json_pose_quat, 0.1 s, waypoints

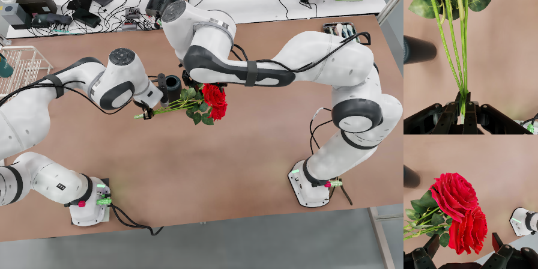R 251 -67 432, -4 -26 -96, -25 -93 26, 88. L 245 174 306, 0 -2 -100, -100 -8 0, 11. Camera -230 -14 1198, 38 -1 -93, -8 -100 -2
{"right": {"position": [0.251, -0.067, 0.432], "rotation": [0.134, 0.983, -0.129, -0.004], "gripper": 0.088}, "left": {"position": [0.245, 0.174, 0.306], "rotation": [0.008, 0.734, -0.679, 0.009], "gripper": 0.011}}

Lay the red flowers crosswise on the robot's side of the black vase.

{"right": {"position": [0.246, -0.079, 0.405], "rotation": [0.120, 0.985, -0.124, -0.010]}, "left": {"position": [0.246, 0.174, 0.306], "gripper": 0.000}}
